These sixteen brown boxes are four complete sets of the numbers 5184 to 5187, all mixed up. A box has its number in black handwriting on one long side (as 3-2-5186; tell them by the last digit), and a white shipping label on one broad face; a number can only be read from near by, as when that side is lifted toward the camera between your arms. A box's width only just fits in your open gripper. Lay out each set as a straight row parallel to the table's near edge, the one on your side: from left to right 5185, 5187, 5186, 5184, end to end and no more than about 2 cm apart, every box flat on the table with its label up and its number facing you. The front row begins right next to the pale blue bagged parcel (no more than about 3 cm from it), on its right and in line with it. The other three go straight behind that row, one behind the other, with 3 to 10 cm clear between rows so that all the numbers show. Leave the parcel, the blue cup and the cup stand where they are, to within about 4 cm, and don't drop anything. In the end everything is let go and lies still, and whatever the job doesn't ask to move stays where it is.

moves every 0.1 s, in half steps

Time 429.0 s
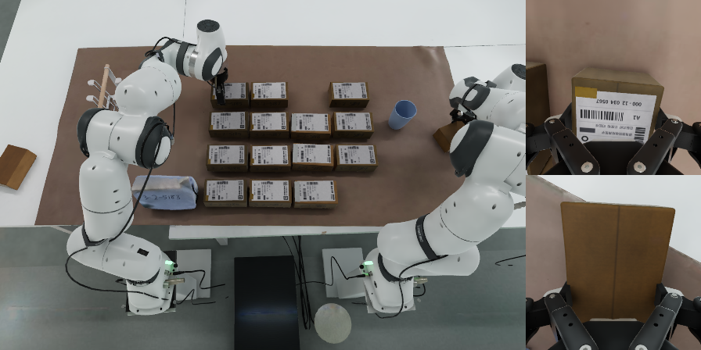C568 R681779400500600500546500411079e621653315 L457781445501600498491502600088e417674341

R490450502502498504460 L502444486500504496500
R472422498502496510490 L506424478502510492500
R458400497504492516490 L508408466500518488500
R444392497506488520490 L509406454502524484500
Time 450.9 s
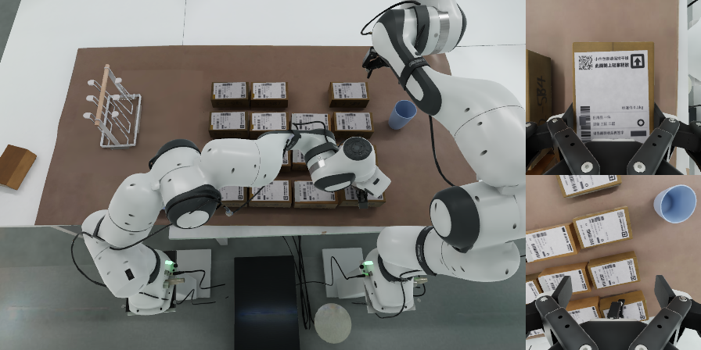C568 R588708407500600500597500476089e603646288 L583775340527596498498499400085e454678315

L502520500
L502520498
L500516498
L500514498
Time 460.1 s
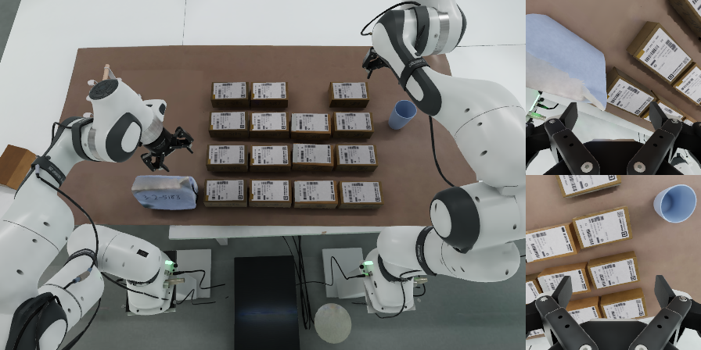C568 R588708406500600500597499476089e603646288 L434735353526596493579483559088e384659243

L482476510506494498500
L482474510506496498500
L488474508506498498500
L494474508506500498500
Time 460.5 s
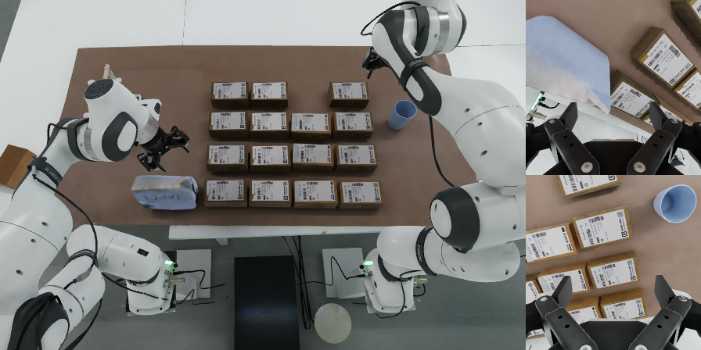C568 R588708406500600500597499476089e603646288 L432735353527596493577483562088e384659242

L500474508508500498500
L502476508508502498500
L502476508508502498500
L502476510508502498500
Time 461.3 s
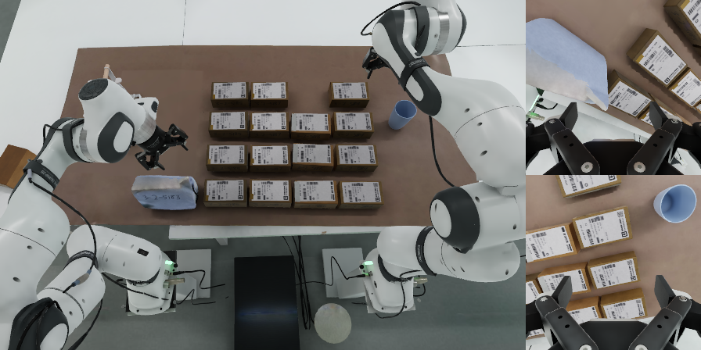C568 R588708406500600500597499476089e603646288 L432732354528596496577480561088e384660240

L502498504
hold
hold
hold
hold
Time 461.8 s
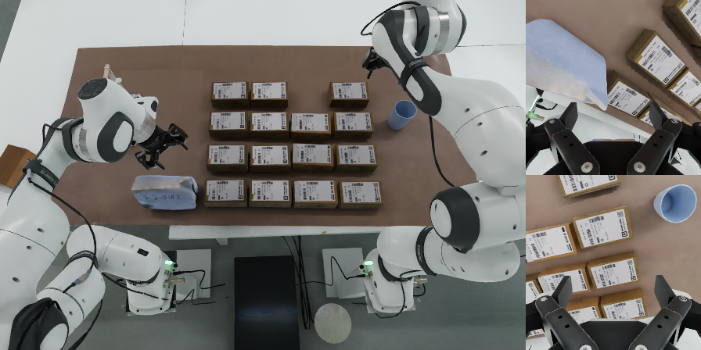C568 R588708406500600500597500476089e603646288 L432732354528596496577480561088e384660240

hold
hold
hold
hold
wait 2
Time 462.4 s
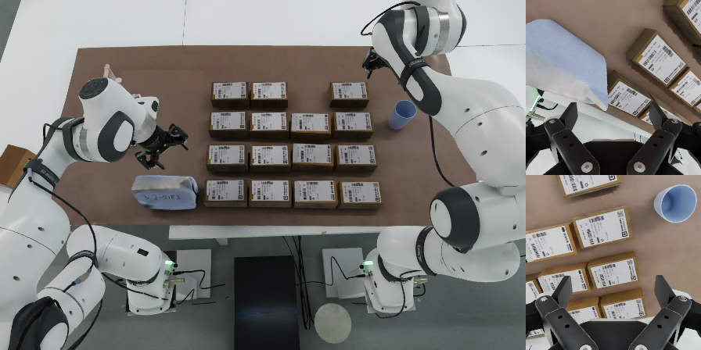C568 R588708406500600500597500476089e603646288 L432732354527596496577481561088e384660241

L470500504496490502500
L440500507494478502500
L414498509492468502500
L430498507494472502500
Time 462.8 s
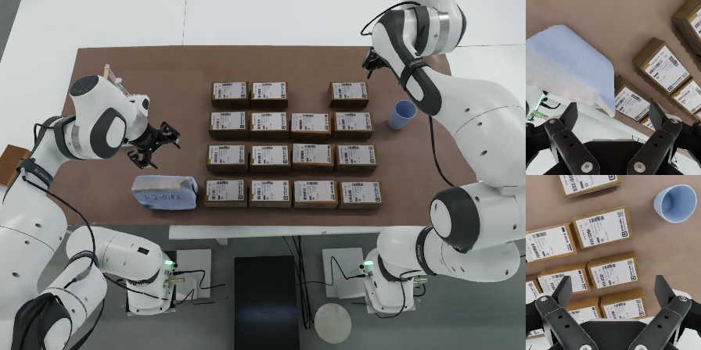C568 R588708406500600500597500476089e603646288 L424732355527596495573483567088e386659241

L428498505494470502500
L426498505492468502500
L412498505490462504500
L434498505492470502500
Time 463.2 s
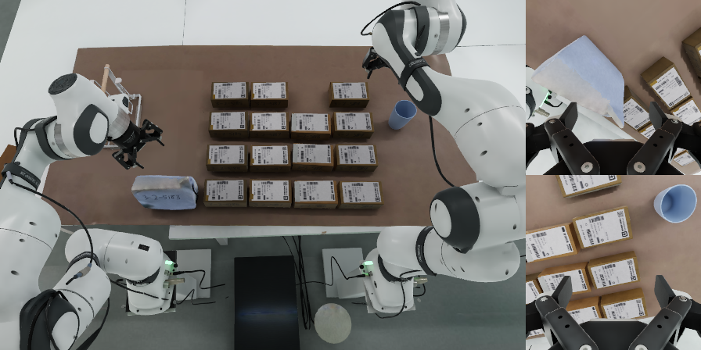C568 R588708406500600500597500476089e603646288 L413732356527596495563486577088e389659240

L432498507492470502500
L426500507492468504500
L412500507490462504500
L434500505492470502500
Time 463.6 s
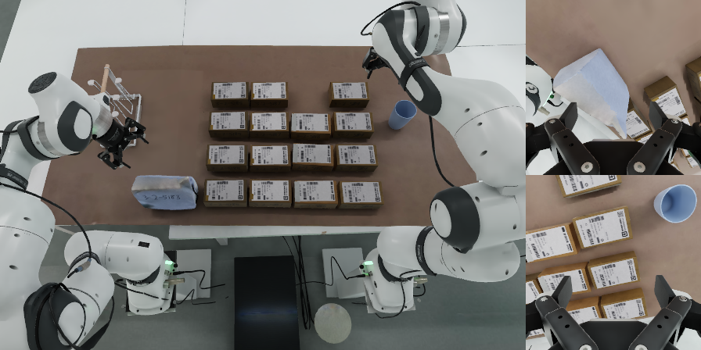C568 R588708406500600500597500476089e603646288 L402732357527596495552489585088e392658241

L432500507492470502500
L428500507490468504500
L414500509488464504500
L434498507490470502500
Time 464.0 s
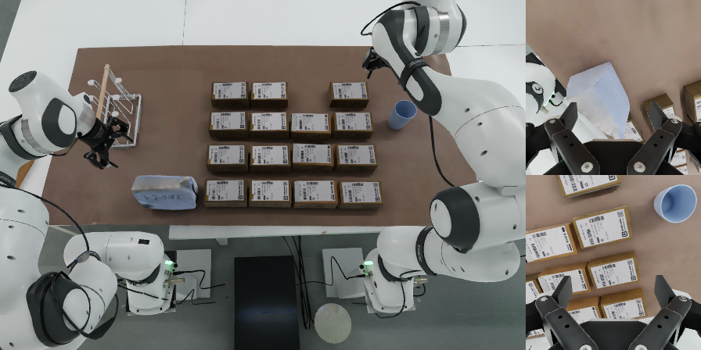C568 R588708406500600500597500476089e603646288 L390732358527596495539493592088e394657244

L430500507490470502500
L426504509490468504500
L414504509488464504500
L408508509488460504500
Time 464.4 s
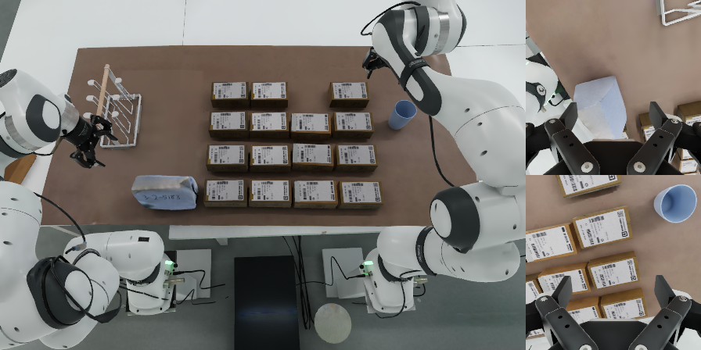C568 R588708406500600500597500476089e603646288 L379733359527596495526498597088e396654249

L404512509488458504500
L404514511488458504500
L404518513488460504500
L404520515488460504500
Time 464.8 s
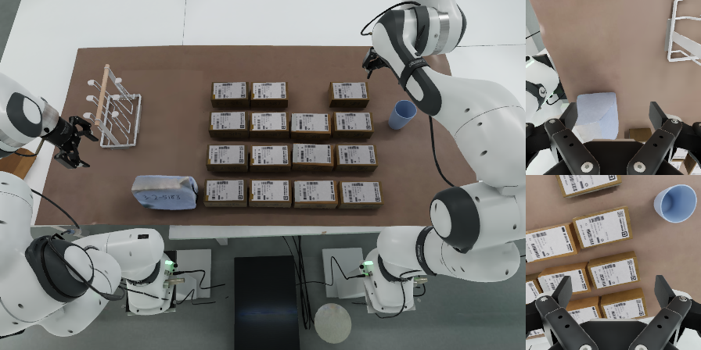C568 R588708406500600500597500476089e603646288 L364735360527596494508504600088e396651257

L402524517488460504500
L430518517492470504500
L430520519494470506500
L426520519494468506500
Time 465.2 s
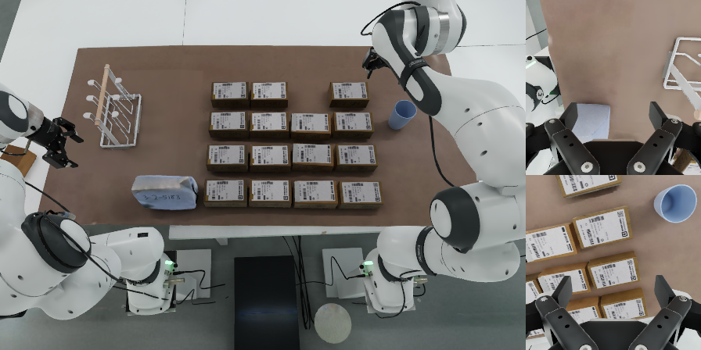C568 R588708406500600500597500476089e603646288 L353738361528596493493509599088e395649265

L414522517492462506500
L432516513494470506500
L428518515494470506500
L424520519492468506500
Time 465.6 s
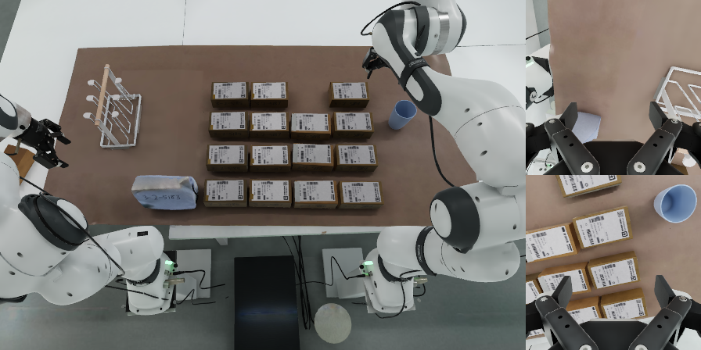C568 R588708406500600500597500476089e603646288 L342741362527596493479513597088e393647273

L412522519492462506500
L432518517494470504500
L430520519494470504500
L426520521494468504500
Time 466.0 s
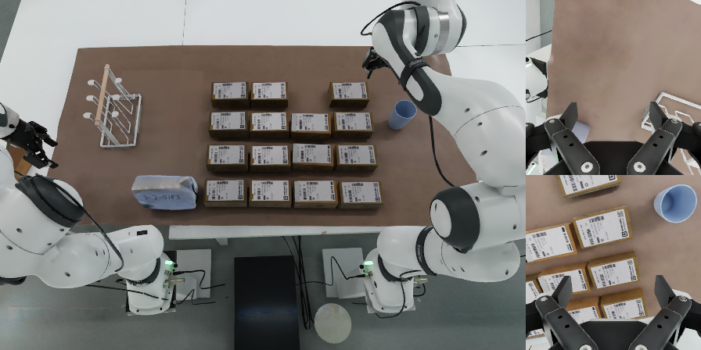C568 R588708406500600500597500476089e603646288 L331744362526596491466517592088e390647282

L416520525494462504500
L436516523498470502500
L434518527498468500500
L430520529498464500500
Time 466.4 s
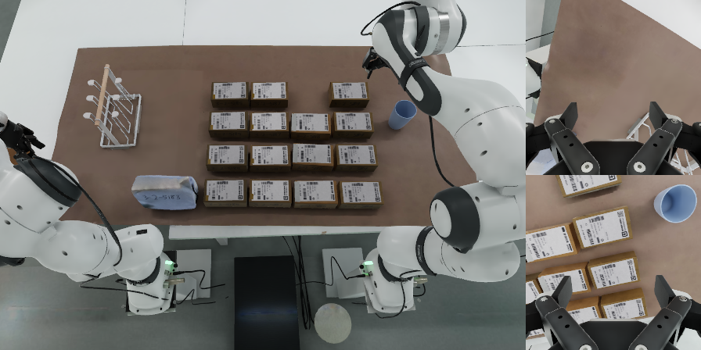C568 R588708406500600500597500476089e603646288 L320747362525596490454521586088e387648290

L418522529498460502500
L436516527498468502500
L432518527498468502500
L428520529498464502500
